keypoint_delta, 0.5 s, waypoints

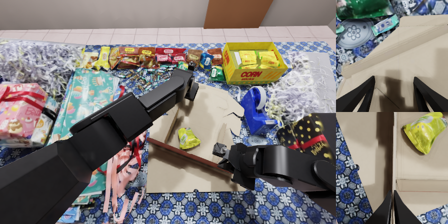R 164 478 86, -41 90 15, 35 0 94, 4. L 73 536 403, 14 93 33, 92 0 -40, 60. Base. Camera 558, 0 87 50, 100 0 0

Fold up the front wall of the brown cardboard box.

R504502508502500504498500496 L499498496490504490498504486 B500500500
